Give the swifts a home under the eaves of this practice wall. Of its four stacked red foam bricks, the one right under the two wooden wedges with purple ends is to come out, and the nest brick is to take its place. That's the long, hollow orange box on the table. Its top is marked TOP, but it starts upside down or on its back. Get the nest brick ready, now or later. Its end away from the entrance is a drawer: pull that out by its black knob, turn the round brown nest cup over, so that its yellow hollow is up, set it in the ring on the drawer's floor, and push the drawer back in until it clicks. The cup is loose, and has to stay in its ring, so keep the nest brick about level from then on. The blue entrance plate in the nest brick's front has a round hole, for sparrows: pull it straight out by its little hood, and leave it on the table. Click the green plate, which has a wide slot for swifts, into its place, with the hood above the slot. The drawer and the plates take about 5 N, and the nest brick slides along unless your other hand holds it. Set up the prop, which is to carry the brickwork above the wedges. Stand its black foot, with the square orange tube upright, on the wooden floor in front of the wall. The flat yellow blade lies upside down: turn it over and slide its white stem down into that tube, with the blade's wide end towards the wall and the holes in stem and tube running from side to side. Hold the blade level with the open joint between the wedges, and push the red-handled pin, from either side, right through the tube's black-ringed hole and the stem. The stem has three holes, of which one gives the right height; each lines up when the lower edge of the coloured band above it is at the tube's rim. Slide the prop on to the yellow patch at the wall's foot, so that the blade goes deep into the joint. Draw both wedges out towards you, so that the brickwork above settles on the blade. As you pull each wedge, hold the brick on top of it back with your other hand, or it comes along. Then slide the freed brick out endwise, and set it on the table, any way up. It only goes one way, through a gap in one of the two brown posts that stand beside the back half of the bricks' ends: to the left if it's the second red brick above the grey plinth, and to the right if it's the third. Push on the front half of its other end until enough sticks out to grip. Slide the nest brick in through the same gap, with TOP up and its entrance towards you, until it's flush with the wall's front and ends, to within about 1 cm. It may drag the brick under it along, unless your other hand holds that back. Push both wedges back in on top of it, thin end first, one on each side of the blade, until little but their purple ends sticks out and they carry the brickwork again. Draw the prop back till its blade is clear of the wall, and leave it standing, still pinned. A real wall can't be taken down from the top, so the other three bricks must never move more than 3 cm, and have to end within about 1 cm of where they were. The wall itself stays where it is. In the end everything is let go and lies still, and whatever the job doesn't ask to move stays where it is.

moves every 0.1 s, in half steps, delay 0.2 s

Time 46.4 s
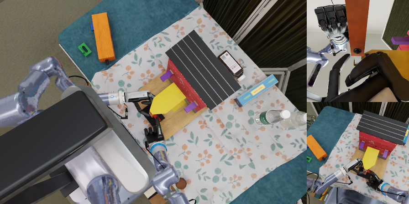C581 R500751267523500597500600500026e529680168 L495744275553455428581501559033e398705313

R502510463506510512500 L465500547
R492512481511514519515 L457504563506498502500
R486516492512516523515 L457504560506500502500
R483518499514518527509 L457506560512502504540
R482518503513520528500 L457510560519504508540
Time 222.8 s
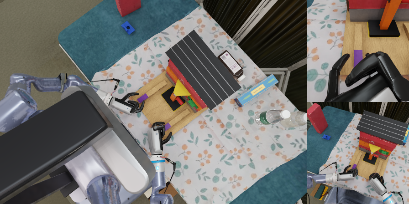C581 R511763258557569544442495582044e486711148 L481764294561566545559500419035e372709297

R488502498499496492500
R494502498
hold
hold
hold
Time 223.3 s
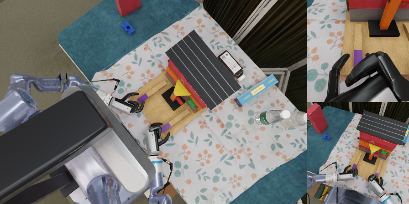C581 R509764258560566545440499580044e485711148 L481764294561566544559500419035e374710296

R498518499 L500516500
R497530500 L500530500
R500530503 L501528498
R499518504 L502520497
R500516503 L502516497
R500514503 L501514498
R500512503 L503512500
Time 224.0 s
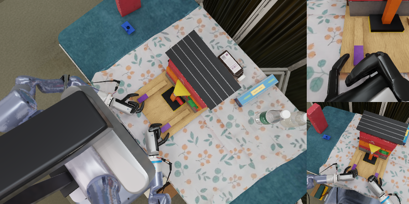C581 R508770258560566545440500580044e484713151 L481770294560566544559500419035e377712295

R502512501 L503514500
R502512501e515502510 L501512498
R503510502e518500509 L501510498e515502510
R499506502500500500460 L503504500501500498462e511498512
R500502500498500499460 L501502498500500500462
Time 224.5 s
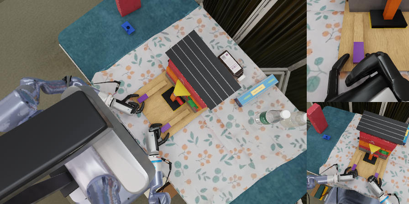C581 R509773258560566545440500580033e485714153 L481773293561566545559500419029e380713295

R499500502500500500482 L500500500500500500482
R500502500500500500482 L500500500500500500482
R500502500500500500482 L499500502500500500482
hold
hold
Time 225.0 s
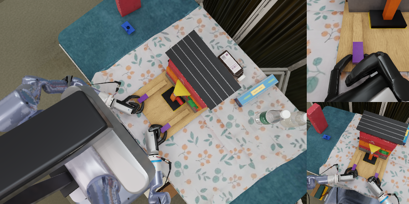C581 R508773258561566545440500580023e486713152 L481773293561566545559500419023e379712296

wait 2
R494476495 L492474494
R486452489 L484448488
R494432485501502498490 L490424490
R507428482500504500490 L498414496
R515418481501506498490 L506402502
R516412480500506497490 L509398502
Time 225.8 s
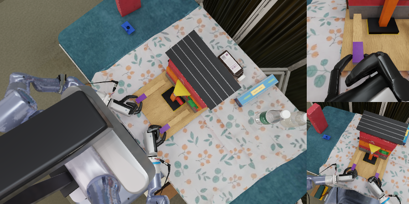C581 R508759256562565544442500581023e486707143 L480757292561566544559500419023e369704300

R514410486 L512394504
R510408490501502498490 L514392508
R502438504 L509434505
R494470513500498500490 L504478501e494496498
R492486517497496500490 Le496506492
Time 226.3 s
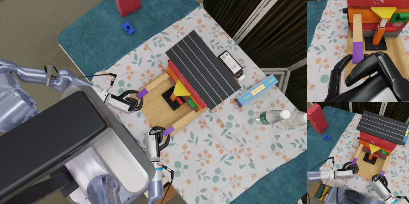C581 R510740254563564544444499583023e488699135 L482735292561565544559499419023e363695306

R489484517
R492488514500496500490
R493490512
R494488511500496500490
R491488511
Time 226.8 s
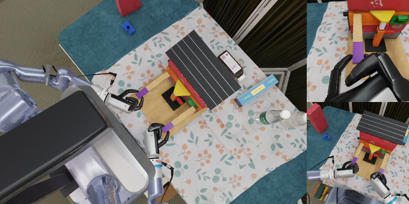C581 R509737257562565544442500581023e491698136 L482736293561566545559500419023e362694306

R493490509
R495492506
R498496503
R499496502
R497498500
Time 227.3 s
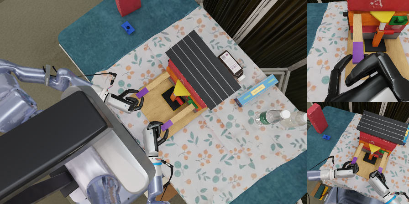C581 R508736259561565544441501581023e493698137 L482736293561566545559500419023e362695306

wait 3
R505502507 L506504505
R512508510499498502490 L512508510
R517510511 L516512512
R517508511 L514510511
R509506507 L509506507
R508500509 L509502507
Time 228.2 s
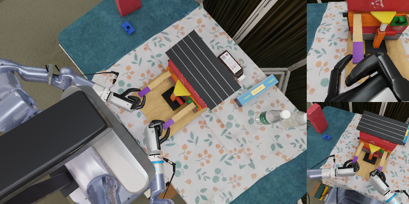C581 R510738261560566545440501580023e496699138 L485737295561565545559500419023e365696307

R511498509 L511500509
R512500507 L509500507
R512498507 L509498507
R511494509 L509496507
R509494507 L509496507
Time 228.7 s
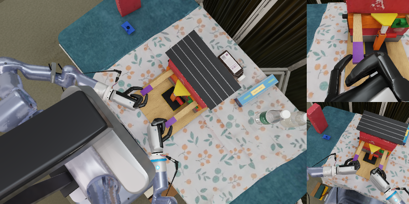C581 R512738263560566545440500580023e497699140 L487737296561565544559500419023e367696308

R506498502 L503500505
L500502503
L499502504
hold
hold
hold
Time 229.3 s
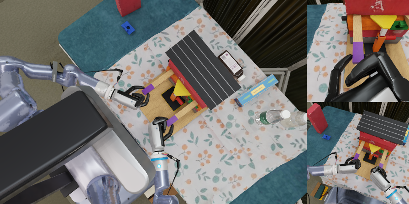C581 R513737264560566545440500580023e499699141 L488737297561566544559500419023e368696309

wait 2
R509498507 L508498506
R517496514 L518496512
R531496522 L531496522
R539498528 L539498528
R543498532 L545498531
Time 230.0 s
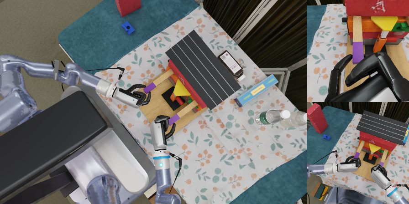C581 R517737266560566545440500580023e502699144 L491736300561566545559500419023e371696311

R541496532 L544498528
R536498532 L541498525
R532498528 L537498522
R524498522 L527498517
R517498517e506506518 L521498512e517508501
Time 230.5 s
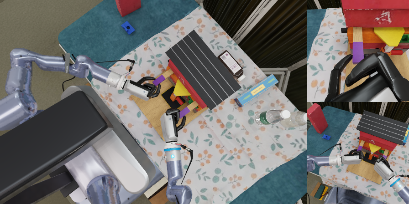C581 R527737273561566544440501580023e509699151 L501737308560566545559501419023e380697316

R514498514e504506514 L518498509e514508498
R513498513 L517498508
R511498512 L515498507
R510498510 L513498506
R510498510 L512498504
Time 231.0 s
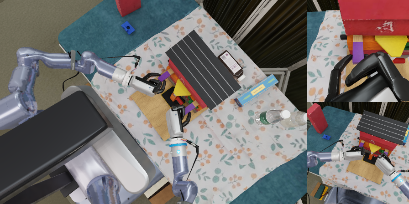C581 R532737277561566544440501580023e512699154 L506736311561566545559501419023e385698317

R505498507 L509500502
R499502504 L506502499
R498504503 L502506497
R499504502 L501504496
hold
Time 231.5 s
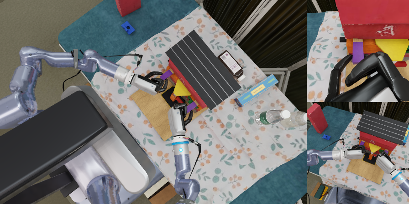C581 R533737278561566545440501580023e513699156 L507737312561566545559500419023e387698318

hold
hold
R497500500500500500524 L500500497500500500524
R497500500500500500524 L501500498500500500524
R497500500500500500514 L501500498500500500516
R500502500500500500505 L500500500500498500506
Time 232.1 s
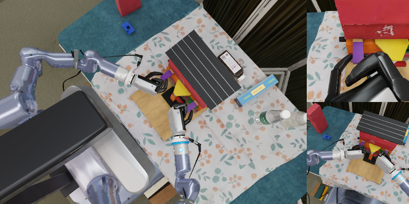C581 R533737278560566545440500580034e513699156 L508737312561566545559500419033e387698317

hold
hold
hold
R477494484 L478496485
R455488467 L460490470
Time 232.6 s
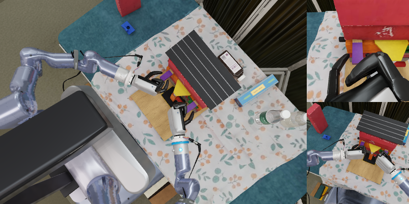C581 R533737278560566545440500580035e512699155 L508737312561566545560500420035e385699317

R470486448 L465504464500502500500
R500488436 L482520468
R525490433500502500540 L501536467497502500505
R534488438500500500540 L513542467496502499505
R538490446500502500540 L516540474497502500505
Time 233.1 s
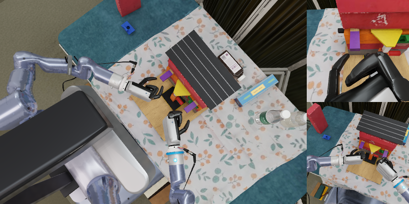C581 R528734266560566546440500580054e508696145 L502739303561565544559499419036e382701313

R541490446500502500527e490478471 L521542471
R543490443500500500513 L527548470
R547492445500500497505 L526548467
R532494464 L517530478498500499500
R524494470 L514522483501498498500
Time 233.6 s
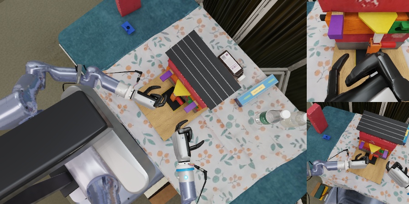C581 R538732252561565545440500580093e506689138 L508751297562566543558499419037e388708307

R522492472 L515522484
R525494472 L515524484
R520494478 L512518489500498500500
R516496480 L509512489
R514496483 L507510491501498498500
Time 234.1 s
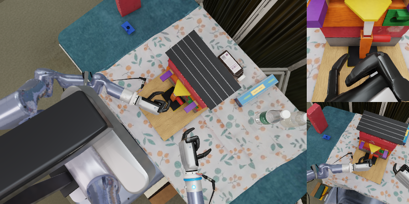C581 R543730246561565545440500580093e507686136 L511757292562565544559499419037e393713302

R513496487 L507512495
R513496487 L508510493e510500503
R513496487 L507510495e511498506
R513496487 L505510494499498502500
R507498491 L501508498
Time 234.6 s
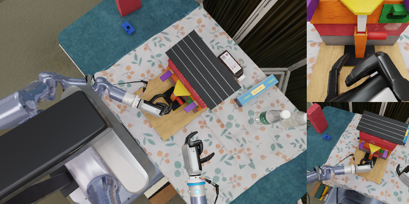C581 R546730242561565545440500580093e507685136 L513759290562564545560499420037e395714300

R504498495 L502502497
hold
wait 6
L511500509
L519500515
L520498516
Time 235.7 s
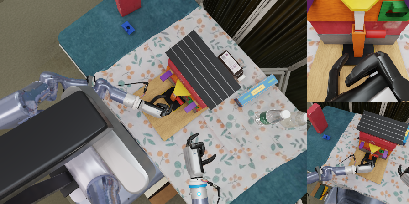C581 R547730241561565545440500580093e507684135 L514760291561564546560500420037e397715300

L517498511
L511498506
L511498506
L512498507e517490517
L511498509e519488518
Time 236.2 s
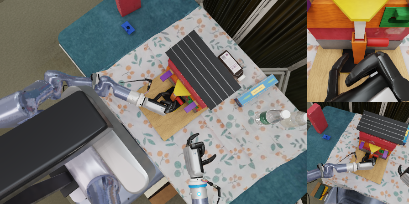C581 R547730241561565545440500580093e507684135 L518760294561564546560500420037e401714302

L510500510
L508500509
L503498505502500501495
L500500503500500500495
L500500503501500498495
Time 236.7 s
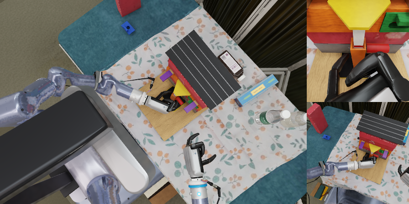C581 R547730241561565545440500580093e507684135 L520760295561565546561500420037e405712304

L500500503500500500495
L501498498500502500495
L500498500501500498495
L499500502500500500495
L499502502500500500495
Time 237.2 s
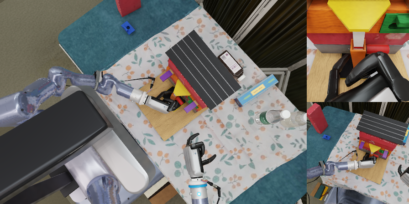C581 R547730241561565545440500580093e507684135 L520760295561564546560500420031e405712304

L500500500500500500495
L500500500500500500495
L500500500500500500495
L500500500500500500495
L500500500500500500495
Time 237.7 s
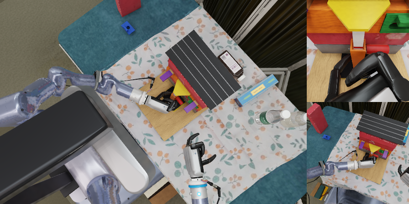C581 R547730241561565545440500580093e507684135 L520760295561564546560500420024e405712304

L500500500500500500495
L500500500500500500507
hold
hold
hold
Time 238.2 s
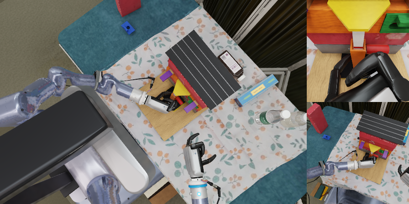C581 R547730241561565545440500580093e507684135 L520760295561564546560500420024e404712304

L497498498500500500490
L495498496
L489498491
L486498489
L486498489
L488498490
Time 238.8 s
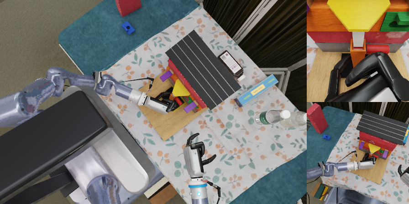C581 R547730241561565545440500580093e507684135 L518760294561564546561500421024e403712304

L488498490e493494509
L488498490e493492512
L491498493
L497498495
hold
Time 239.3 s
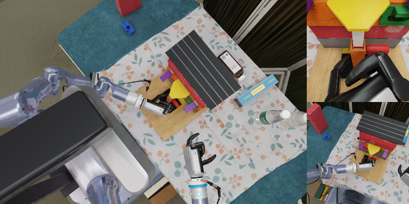C581 R547730241561565545440500580093e507684135 L516760292561564546560500420024e399712304

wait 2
L480498484
L461498469
L452498461
L450498463
L455498467
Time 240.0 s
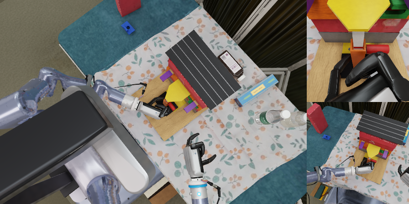C581 R547730241561565545440500580093e507684135 L509760287561564546561500420024e394713302

L461498472
L469498478
L475498480
L480498484
L483498486500502500490e489494504
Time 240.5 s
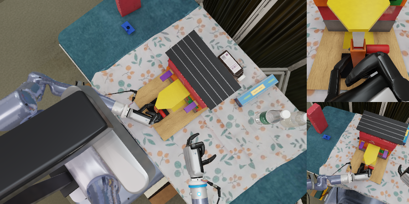C581 R547730241561565545440500580093e507684135 L500760280561565546561500421024e384713299

L486498489e492494507
L489498491
L489498491
L489498491
L492500494
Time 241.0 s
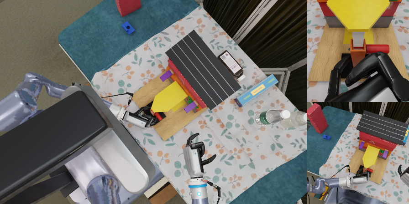C581 R547730241561565545440500580093e507684135 L496760278561565546560500420024e382712298

L498504496
hold
hold
hold
hold
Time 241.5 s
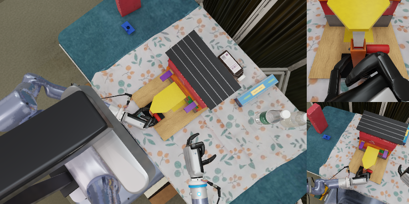C581 R547730241561565545440500580093e507684135 L496760277561564546560500420024e381712298

L500502500500502500525
L500502500500502500525
L500500500502500501513
L499498502500500500505
hold
